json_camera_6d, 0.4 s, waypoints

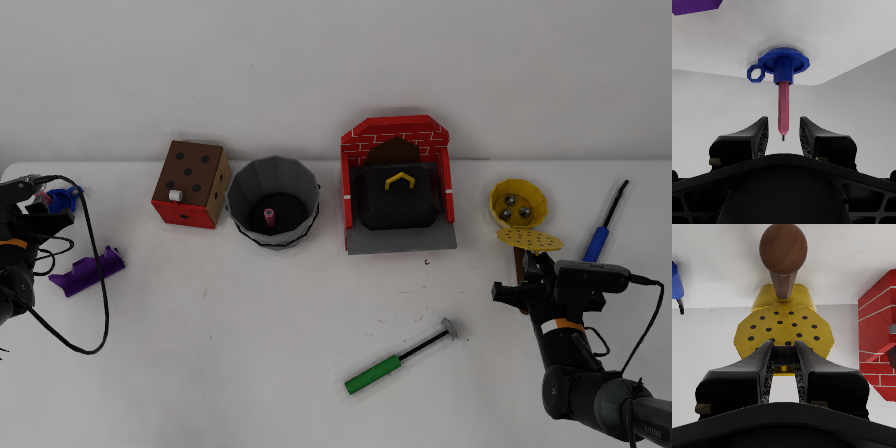R 294 54 732, 9 -62 78, -99 -9 5, 16. L -473 -26 765, -32 -51 80, -93 33 -16, 32. Camera 776, 0 -44 -90
{"right": {"position": [0.294, 0.054, 0.732], "rotation": [-0.045, 0.781, 0.622, -0.994, -0.094, 0.046], "gripper": 0.016}, "left": {"position": [-0.473, -0.026, 0.765], "rotation": [0.183, 0.792, 0.583, -0.931, 0.330, -0.156], "gripper": 0.032}}

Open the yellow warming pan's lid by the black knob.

{"right": {"position": [0.292, 0.064, 0.736], "rotation": [-0.048, 0.780, 0.625, -0.995, -0.091, 0.037], "gripper": 0.010}, "left": {"position": [-0.473, -0.026, 0.765], "rotation": [0.184, 0.791, 0.583, -0.931, 0.330, -0.156], "gripper": 0.032}}
